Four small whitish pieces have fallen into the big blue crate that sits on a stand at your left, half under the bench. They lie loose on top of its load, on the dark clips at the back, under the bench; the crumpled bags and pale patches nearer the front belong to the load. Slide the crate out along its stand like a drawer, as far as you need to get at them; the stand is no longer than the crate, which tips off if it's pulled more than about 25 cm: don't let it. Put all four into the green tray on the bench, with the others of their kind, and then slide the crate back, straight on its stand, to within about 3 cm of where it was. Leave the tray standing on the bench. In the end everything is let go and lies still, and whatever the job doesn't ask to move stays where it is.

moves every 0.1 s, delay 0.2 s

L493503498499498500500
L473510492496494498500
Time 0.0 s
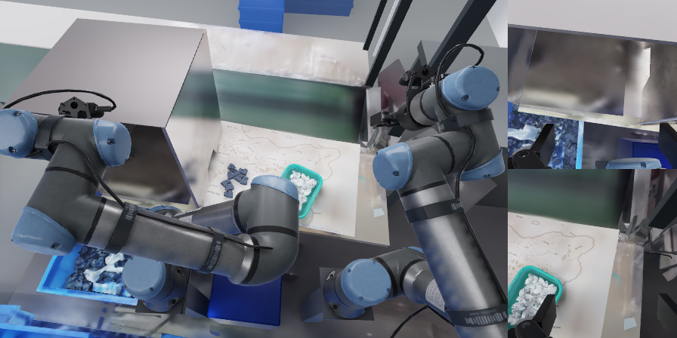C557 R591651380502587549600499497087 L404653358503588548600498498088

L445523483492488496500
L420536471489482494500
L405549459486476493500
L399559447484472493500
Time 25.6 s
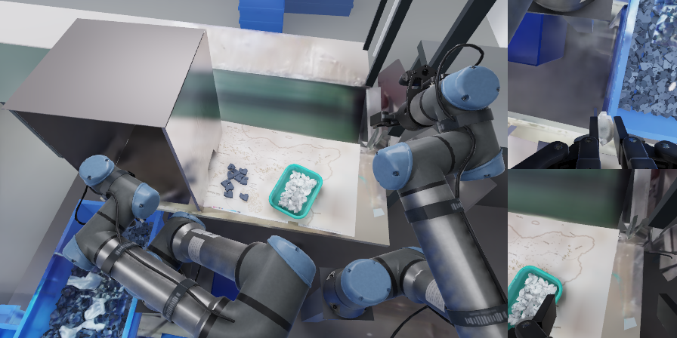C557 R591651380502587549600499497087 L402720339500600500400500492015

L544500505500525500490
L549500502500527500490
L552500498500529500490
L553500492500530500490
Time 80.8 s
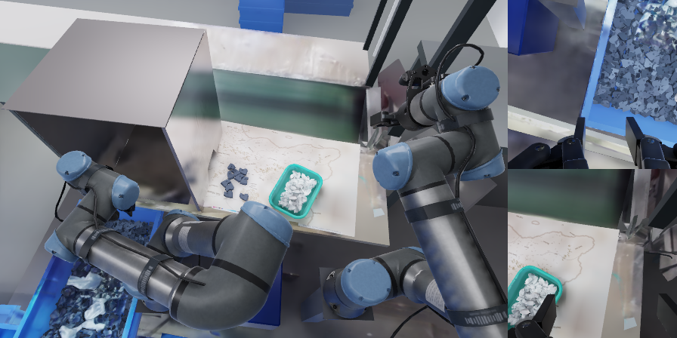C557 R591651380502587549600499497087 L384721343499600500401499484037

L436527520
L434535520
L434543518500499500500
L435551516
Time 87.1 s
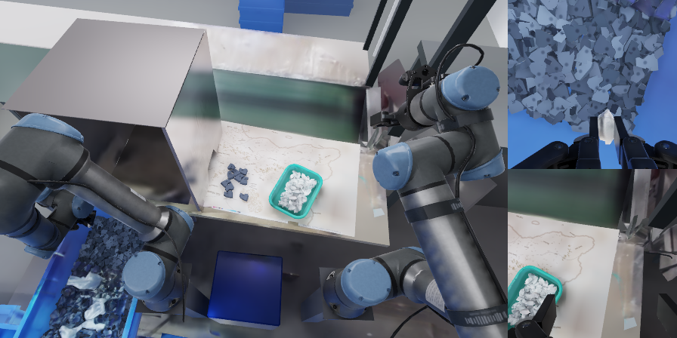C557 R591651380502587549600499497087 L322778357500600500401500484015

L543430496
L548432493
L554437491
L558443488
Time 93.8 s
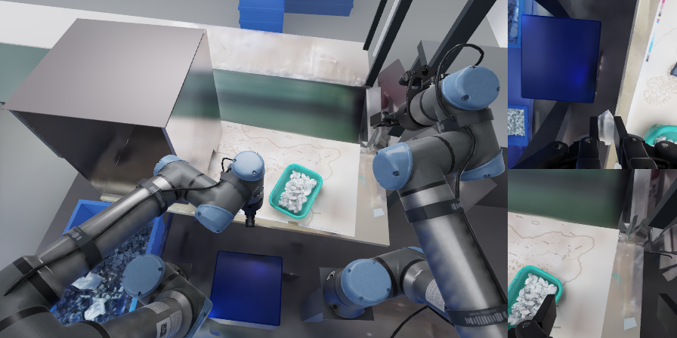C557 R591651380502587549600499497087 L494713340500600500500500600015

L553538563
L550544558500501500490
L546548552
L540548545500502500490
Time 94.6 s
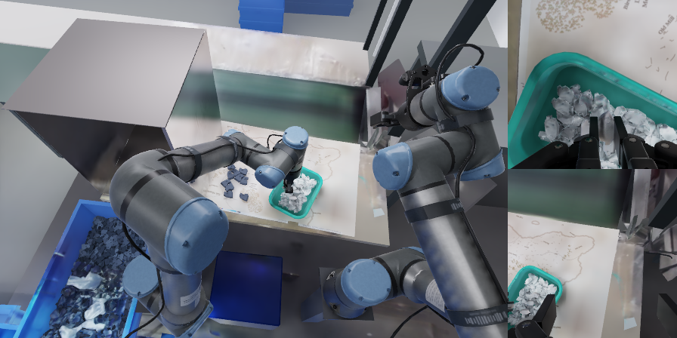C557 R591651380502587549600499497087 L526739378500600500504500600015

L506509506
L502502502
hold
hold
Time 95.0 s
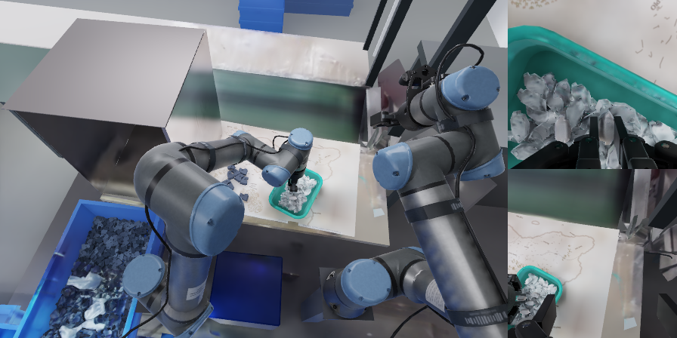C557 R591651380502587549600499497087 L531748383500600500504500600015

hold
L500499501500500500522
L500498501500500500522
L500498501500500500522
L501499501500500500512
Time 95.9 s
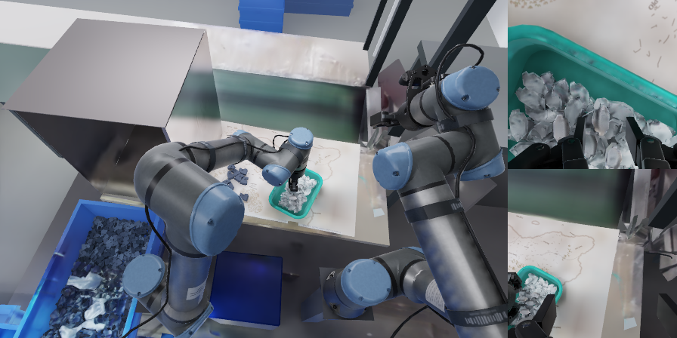C557 R591651380502587549600499497087 L531747384500600500504500600037

L498497498
L494489493
L487478486
L479466478
L471458469
L465453461500499500500
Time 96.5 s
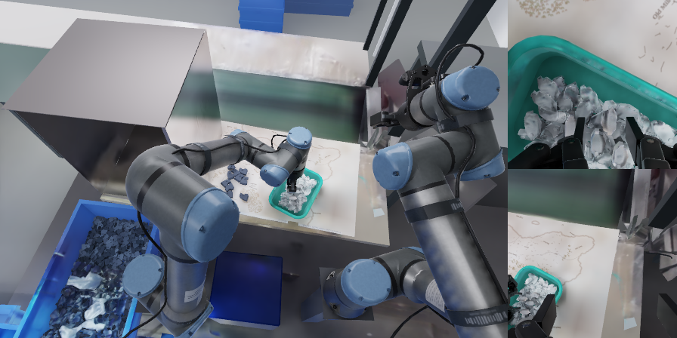C557 R591651380502587549600499497087 L528743380500600500504500600037

L459452454
L454453447
L450457441500498500500
L447463436
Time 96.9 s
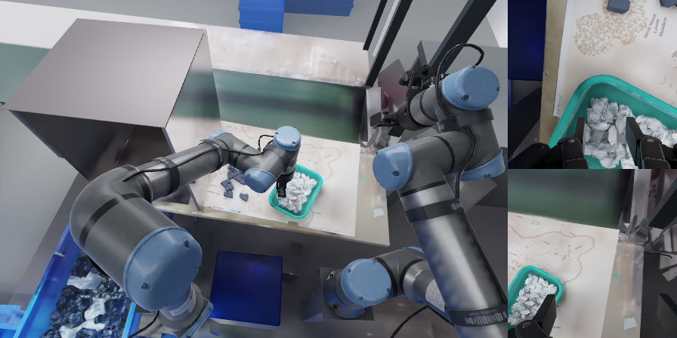C557 R591651380502587549600499497087 L516727366500600500503500600037

L446471434
L446480433501499500500
L448489434
L450498436500498500500
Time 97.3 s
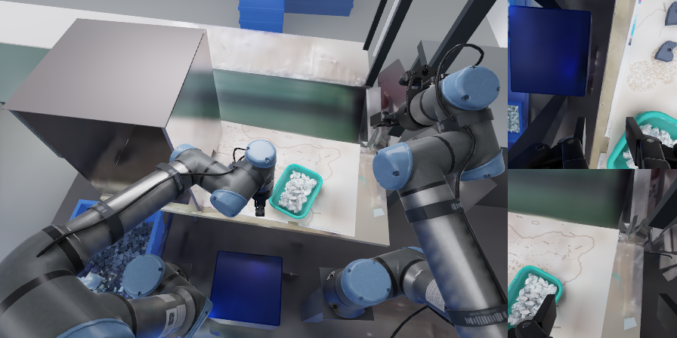C557 R591651380502587549600499497087 L497714343500600500501500600037

L454506441
L460511447
L466515454500499500500
L472516461
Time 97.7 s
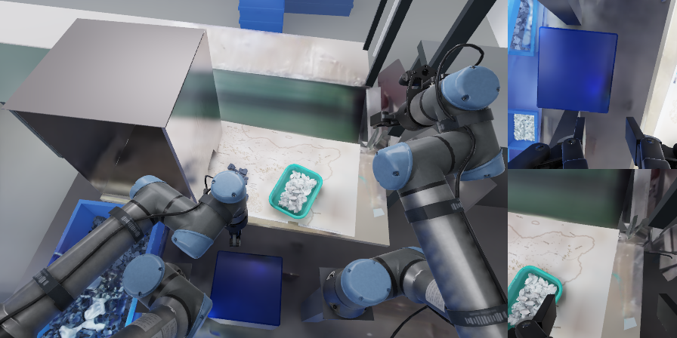C557 R591651380502587549600499497087 L479713320500600500500500600037

L477516469
L484513477
L490509487
L496504494
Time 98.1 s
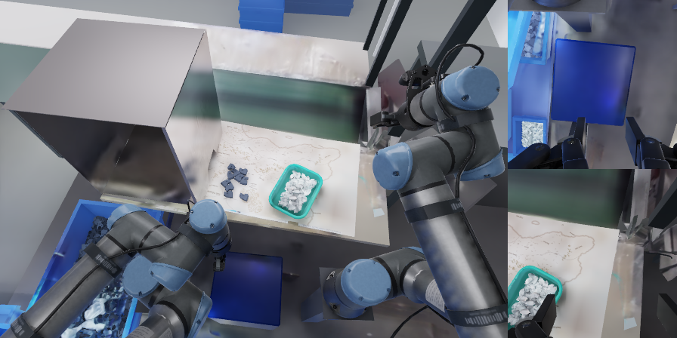C557 R591651380502587549600499497087 L470718308500600500499500600037

L499501499
hold
hold
hold
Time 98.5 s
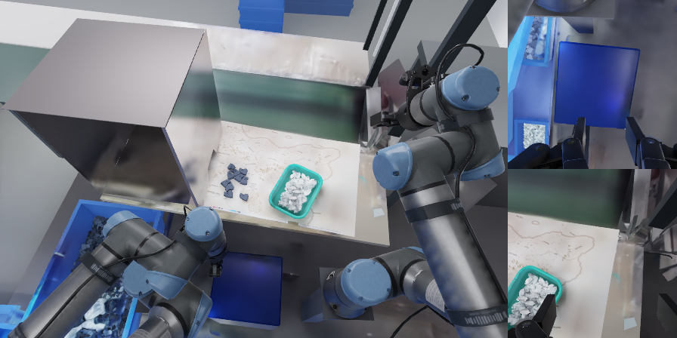C557 R591651380502587549600499497087 L468720304500600500499500600037

hold
L499500501501498500500
L498500505500496500500
L496500511500493500500
L494501518500490500500
L491500522500487500500
L488500528500483500500
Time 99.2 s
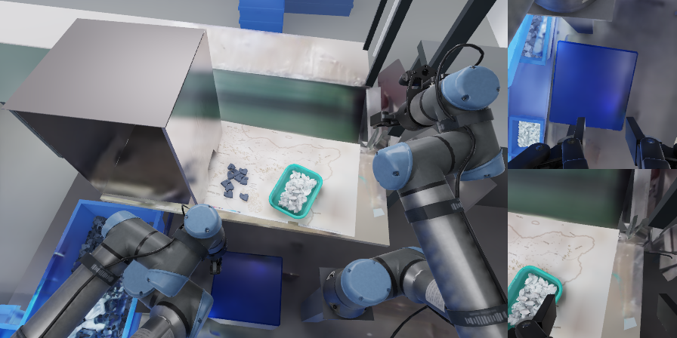C557 R591651380502587549600499497087 L467720306500600500494500600037

L484500531500480500500
L480500534500478499500
L475500535500476499500
L470500536500474500500
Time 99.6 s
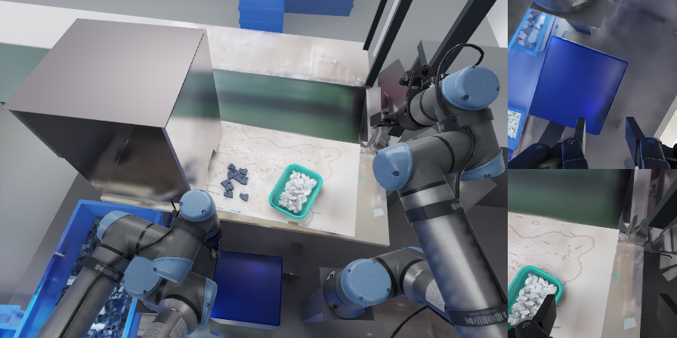C557 R591651380502587549600499497087 L463720317500600500472500596037

L466501534500472500500
L461501533500471500500
L457500530500471500500
L454500526500471500500
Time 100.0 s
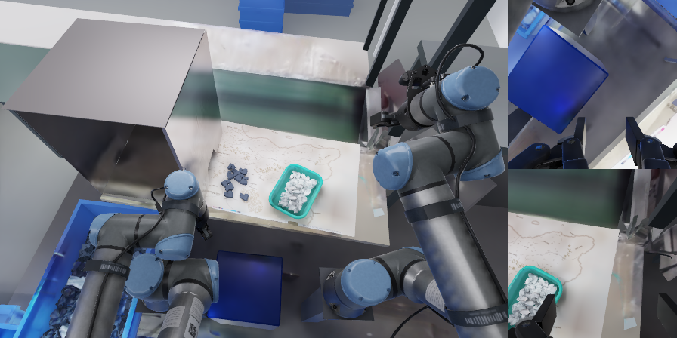C557 R591651380502587549600499497087 L452720330500600501442499581037

L452500522500470500500
L450500518500470500500
L450500513500471500500
L450500508500472500500
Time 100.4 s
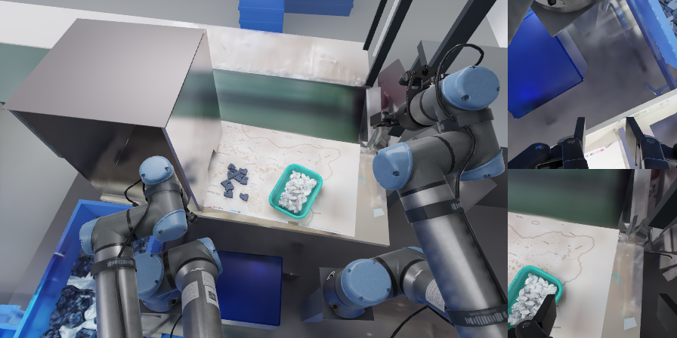C557 R591651380502587549600499497087 L435720339500600501416499555037

L451500503500473500500
L454500499500474500500
L457500496500476500500
L462500494500478500500
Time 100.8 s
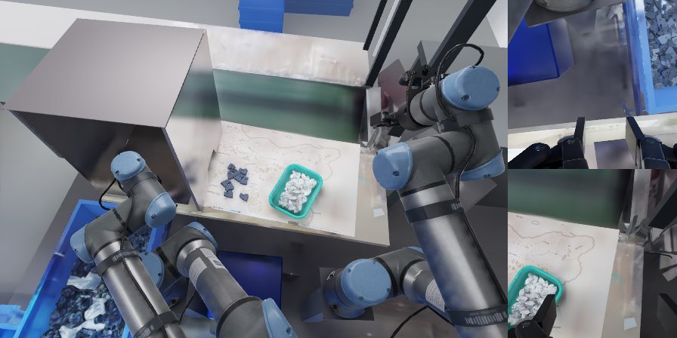C557 R591651380502587549600499497087 L417720342499600500403499522037

L466500492500481500500
L472500492500484499500
L477500492500487499500
L484500494500490500500
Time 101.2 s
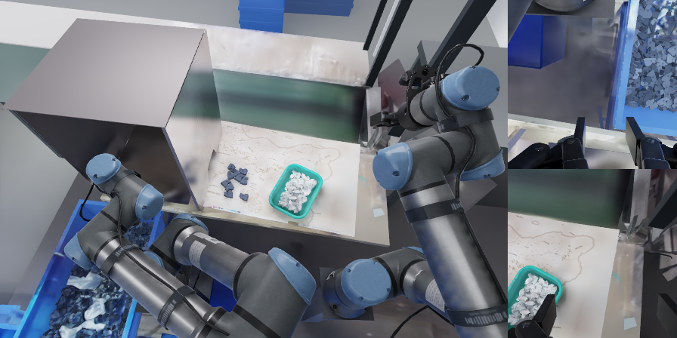C557 R591651380502587549600499497087 L404720340499600500400499496037

L491500496500494500500
L496500499
hold
hold
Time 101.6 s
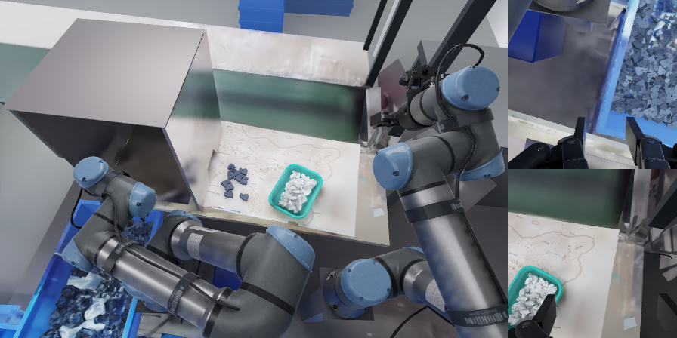C557 R591651380502587549600499497087 L398720338499600500401499484037

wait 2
L497500500
L486501500500496500500
L469502500500492500500
L451505498500487500500
L436509493500484500500
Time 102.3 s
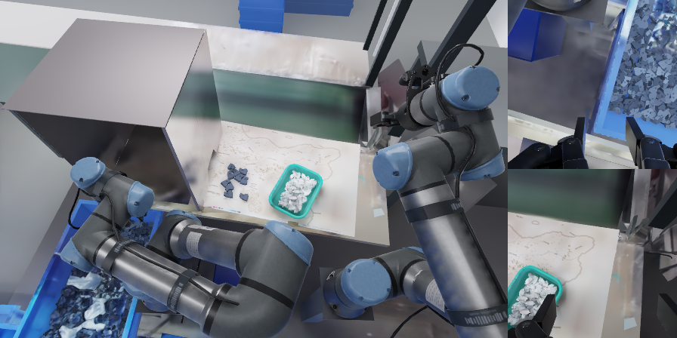C557 R591651380502587549600499497087 L395720338500600500402500482037

L424514484500480500500
L415519473500478500500
L409525458500475500500
L408532443500474500500
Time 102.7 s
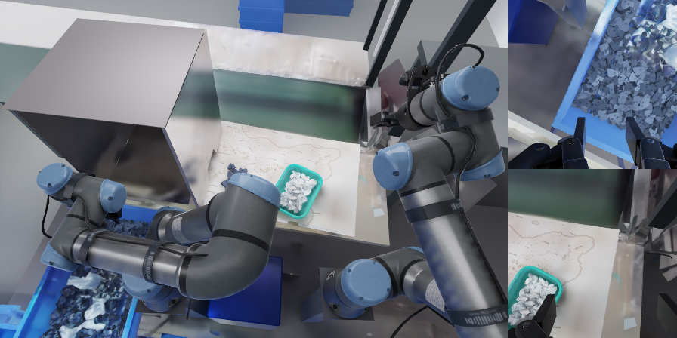C557 R591651380502587549600499497087 L372724334500600500408500461037

L413540427500472500500
L423547412500472500500
L436553400500471500500
L452557393500471500500
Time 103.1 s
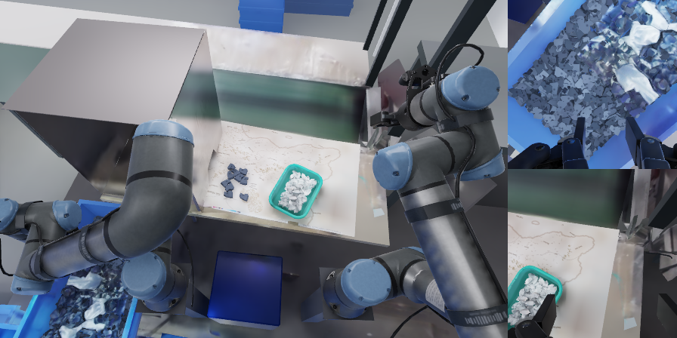C557 R591651380502587549600499497087 L340736313500600500426500433037

L469560392500472500500
L485561395500474500500
L499559402500476500500
L510555413500478500500
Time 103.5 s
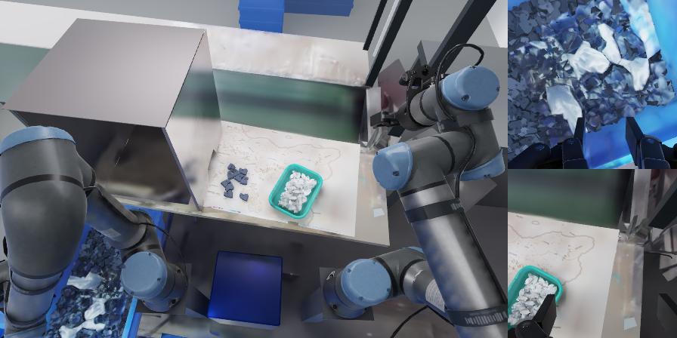C557 R591651380502587549600499497087 L324754279500600500450499413037

L517549426500481500500
L519541442500485500500
L517531458501489500500
L512520475501493500500
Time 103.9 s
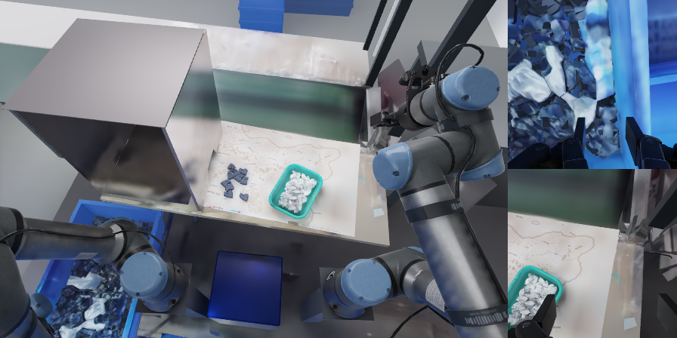C557 R591651380502587549600499497087 L327776244500600499479499402037

L505509489500497500500
L501502497
hold
hold
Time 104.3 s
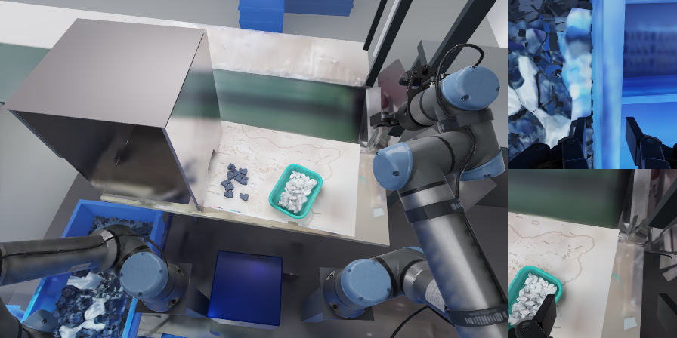C557 R591651380502587549600499497087 L330783236499600500487500401037

hold
L501506500
L501512500
L501517501
L501517501
L500512501
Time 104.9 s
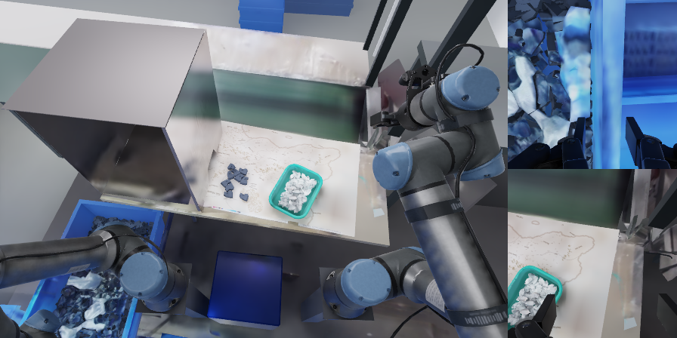C557 R591651380502587549600499497087 L330785235499600499487499401037

L500512501
L500513500
L500517500500499499500
L500517500
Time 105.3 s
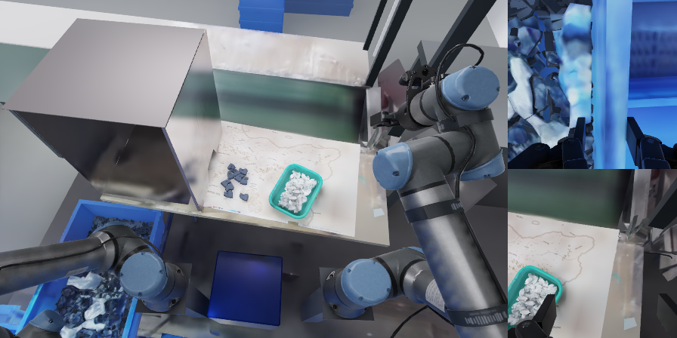C557 R591651380502587549600499497087 L330790236500600500487499401037

L500512500
L500510501
L500509500
L500507500500500500463
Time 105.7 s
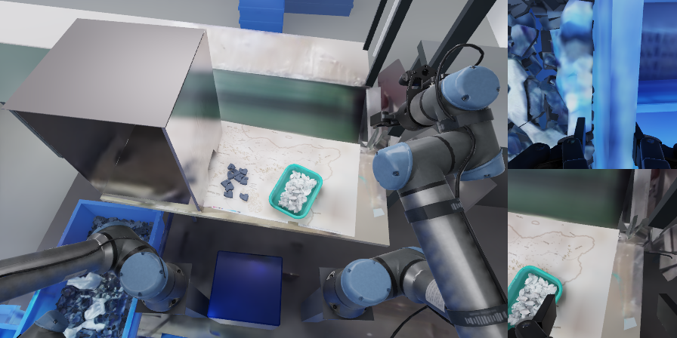C557 R591651380502587549600499497087 L330795236500600500488500401037

L500504499500500500463
L500500499500500500465
L500500499500500500481
L500500501501500500490
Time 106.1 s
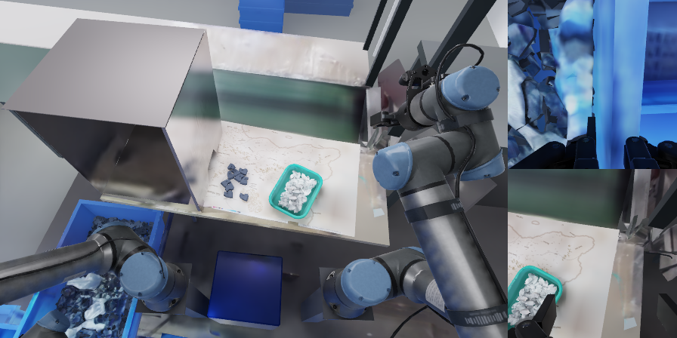C557 R591651380502587549600499497087 L330797236500600499488499401014

L500500501501500500490
L500500501501500500490
hold
hold
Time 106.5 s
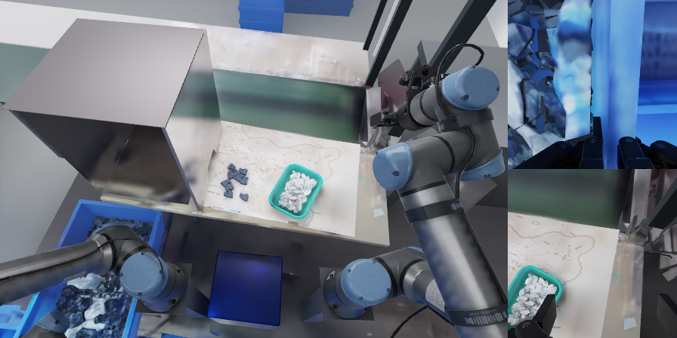C557 R591651380502587549600499497087 L330797236500600500488500401010

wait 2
L500499502
L500497503
L501496505
L501495507
L500496508
L500497509
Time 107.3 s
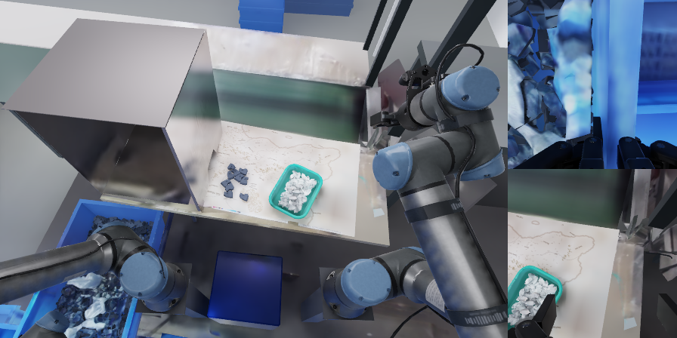C557 R591651380502587549600499497087 L331796237501600500488500401010

L501499512
L501499515
L500498516
L500498517
